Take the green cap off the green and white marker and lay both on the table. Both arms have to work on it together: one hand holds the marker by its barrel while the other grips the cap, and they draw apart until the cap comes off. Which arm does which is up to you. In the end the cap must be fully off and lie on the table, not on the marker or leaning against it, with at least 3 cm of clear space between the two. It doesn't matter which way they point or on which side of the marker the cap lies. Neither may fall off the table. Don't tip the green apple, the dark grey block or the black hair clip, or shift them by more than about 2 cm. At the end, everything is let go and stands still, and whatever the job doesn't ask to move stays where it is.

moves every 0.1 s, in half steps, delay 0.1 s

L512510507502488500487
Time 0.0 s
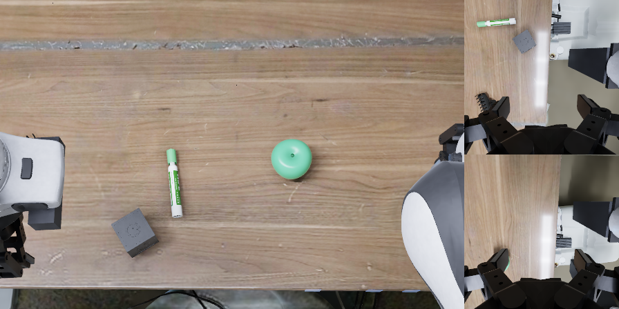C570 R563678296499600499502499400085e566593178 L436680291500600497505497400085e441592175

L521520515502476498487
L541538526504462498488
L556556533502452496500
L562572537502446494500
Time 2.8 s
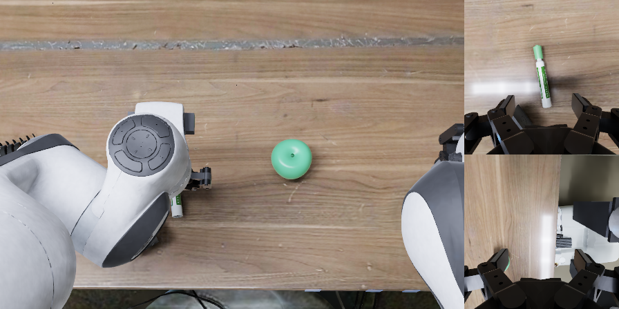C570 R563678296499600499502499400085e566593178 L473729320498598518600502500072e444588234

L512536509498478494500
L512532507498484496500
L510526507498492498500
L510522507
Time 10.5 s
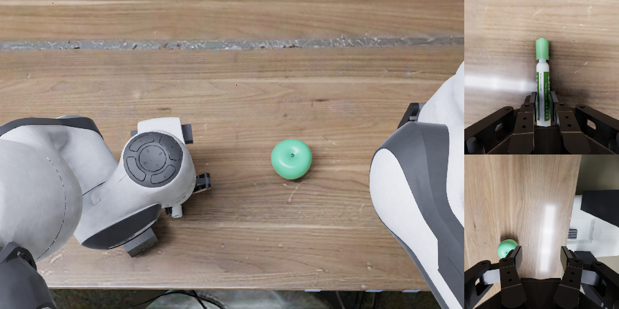C570 R553685308491600499507500400051e567587194 L473748322498598517599500513017e444597255

R455536558495490512500
R451542561493490514500 L500494502
R446546567493490516500 L500486502
R457540556495492514500 L500486502
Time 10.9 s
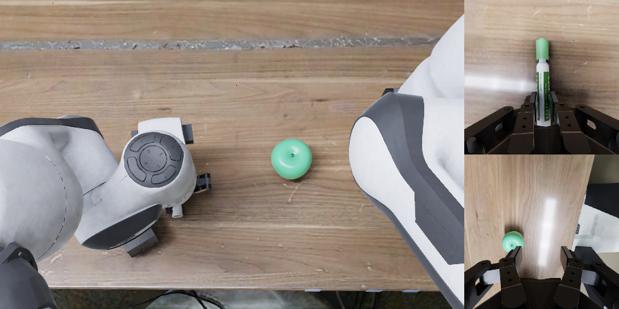C570 R547689315486599497512499401051e567585205 L474748322498598517599500513017e444597255

R453546561495492512500 L500476504500510500490
R446550565495490514500 L500468504500522500490
R455540556495492512500 L498472502498522498490
R451546561495490512500 L492470506498530498490
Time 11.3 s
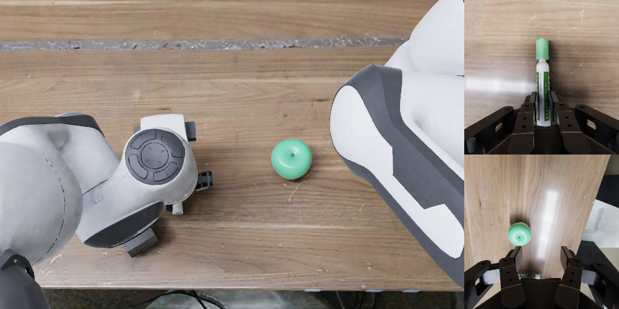C570 R540694321481598495515498401051e565584216 L474745324498598518600500508017e443596253

R444550565495490514500 L488470505498538498490
R453542555495492512500 L488478503498532500490
R449548559495490512500 L488478507498536500490
R444552563495490514500 L489480513498542500490
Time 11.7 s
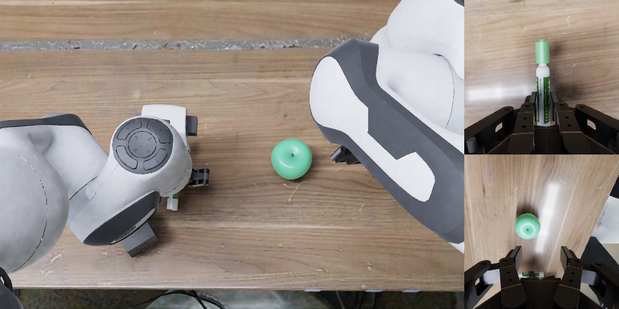C570 R534698327477597493519498402051e563585225 L474742325501598518600500494016e441595251

R453544553497492512500 L493484510498536498490
R447550557497492512500 L491484518498538498490
R441554561497490514500 L491484524498542498490
R449546551497492512500 L493486522498534498490
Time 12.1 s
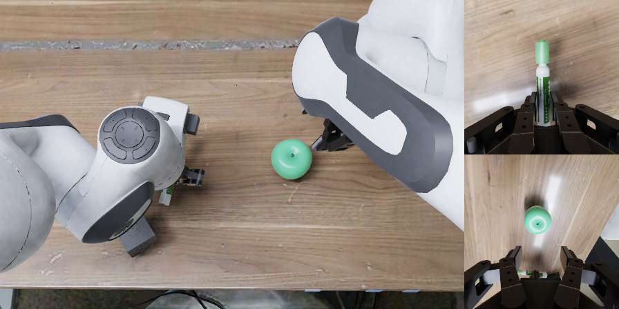C570 R527704334472595491523497403051e561587236 L472740327504598517596501474016e437595250

R443552555497490512500 L494488530500538498490
R437556557497490514500 L496490534500542496490
R445546549497492512500 L500494528498536496490
R439552551497492512500 L500498532498538494490
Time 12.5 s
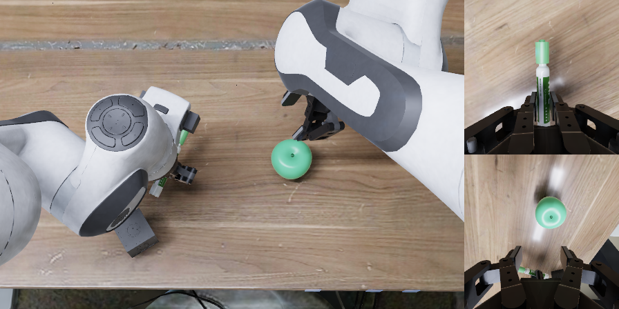C570 R521709340467594488527497404051e558590245 L470737330505598517590503456016e435594250

R431558552497490514500 L502502536496542494490
R442548543499492512500 L504506534496534492490
R436556543499492514500 L506508538497538490490
R430560542499492514500 L508510542495544490490
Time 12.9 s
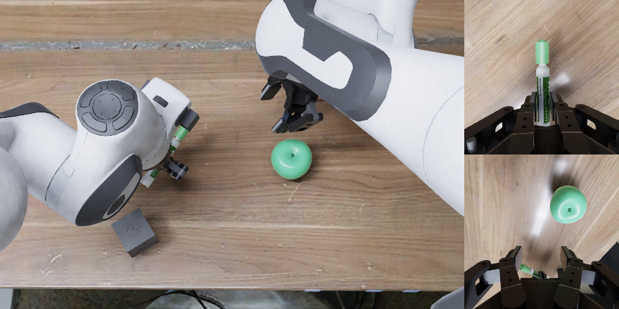C570 R513715345463592486530498405051e555595254 L468736333506599515580504440016e432595250

R442550537499492512500 L510510537495536490490
R436556537499492512500 L510508541495538488490
R428560536497490514500 L510508543497542488490
R440550529499492514500 L510508537497534488490
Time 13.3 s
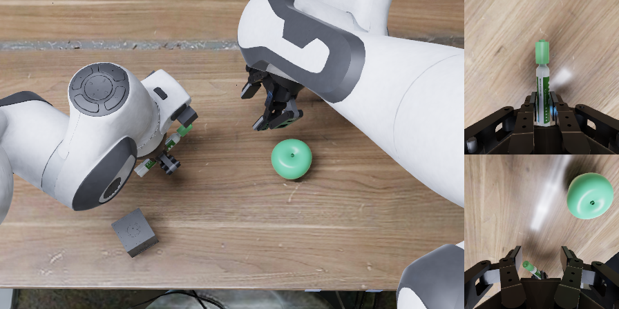C570 R505721348459590484534498406051e553599261 L467736336508599513567504426016e427597252

R433558524499494512500 L510508537497538488490
R431560520499494512500 L510506535497540488490
R439552517499496510500 L510506531497536488490
R439550511500496508500 L510504529499530488490
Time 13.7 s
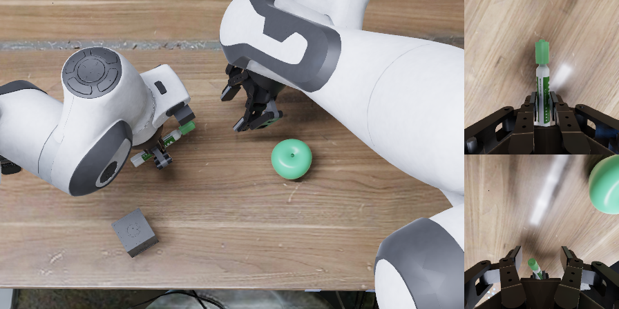C570 R497727350456588481537499407051e550604267 L466736339510599510553503415016e424599255

R443546509502498506500 L511504525499526488490
R448542505 L513504523499524490490
R458534506 L513504521499520490490
R464530504 L513504519499514490490
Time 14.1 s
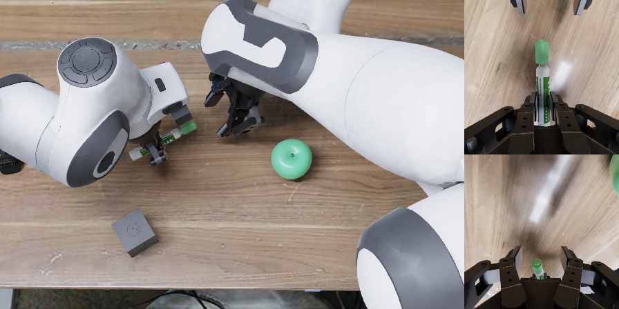C570 R491732349455587481538499407051e548608270 L466736341511599508543502410016e421601256

R470528506 L511504517499510490490
R472526506 L511504517499508490490
R470526504 L509504517499506488490
R472526504 L509502517499506488490
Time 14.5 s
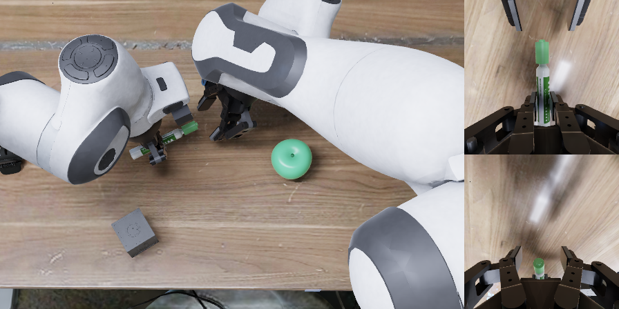C570 R488735349455587481538499408051e547609271 L467736341512599507540502408016e421601256

R472526504 L509504515499504490490
R472526504 L508506508498502492490
R476522507 L508504504
R478520507 L506502498
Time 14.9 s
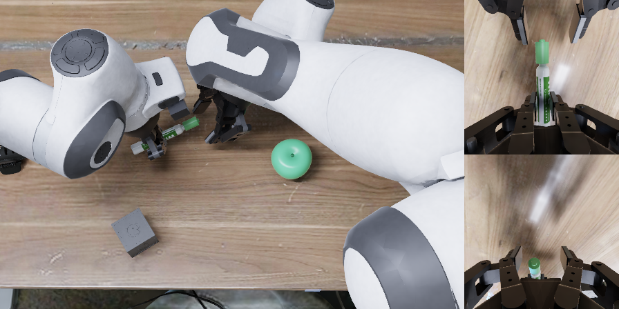C570 R486736348455587481539500408051e546610271 L467737343516599507538500407016e417603258

R481516509 L504498496
R483514509 L500494496
R485514509 L498494496
R485514509 L496496498
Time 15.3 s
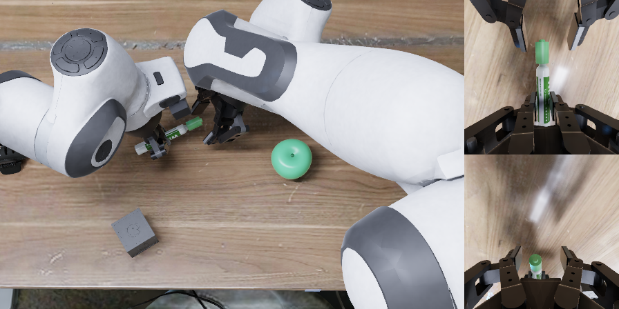C570 R485737348455587481538500408051e546610272 L468737343518598506538499407016e416604259

R488514507 L494496498
R490512505 L494496498
R494508504 L494496498
L494496498
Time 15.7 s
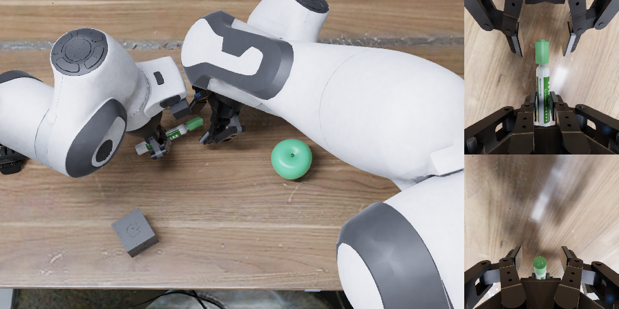C570 R483738349454587481537500407051e545611273 L469737343518598506538499407016e416604259

L494496498
R502494500 L494496496
R502494498 L496498496
R502496496 L496500496
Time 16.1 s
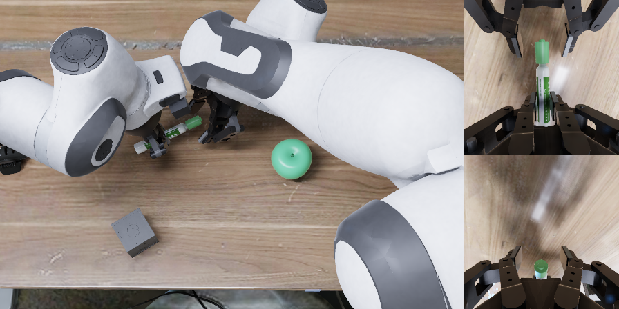C570 R483739349453587481538500407051e545612273 L468737344517598506538499408016e417604258

R504496496 L498502494
R504496496 L500504494
R504496496 L500504496
R504496496
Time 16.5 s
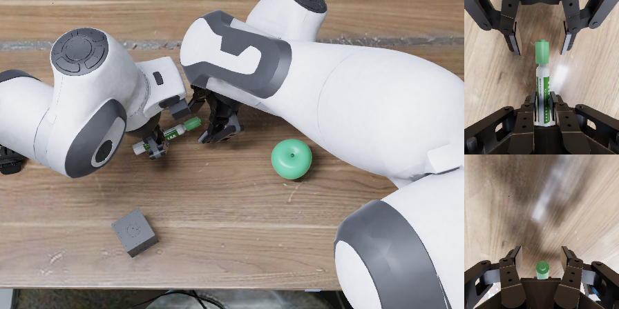C570 R483739349453587481538500407051e545612273 L468737343516599506538500407016e417603258

R504496496
R504496496
R504496496 L502498504
R504496496 L502498504
R504496496 L502498504
R504496496 L502500504
R504496496
R504498496
R504498494
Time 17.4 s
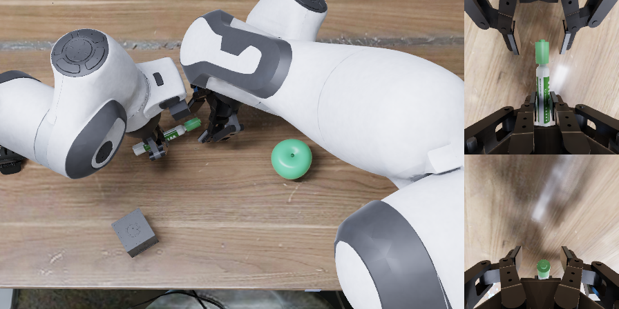C570 R483738350453587482538501407051e545612273 L468737343516598506538500407016e418603258

R504500494
R502500496
hold
hold
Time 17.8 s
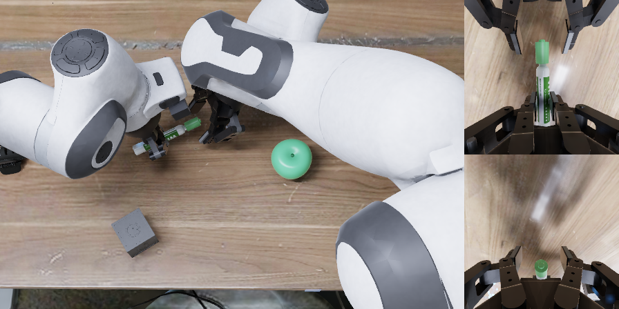C570 R483738349454587481538500407051e545612273 L468737343516598506538500407016e418603258

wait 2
R494484498
R490470495
R490470495
R492478496
R492490494
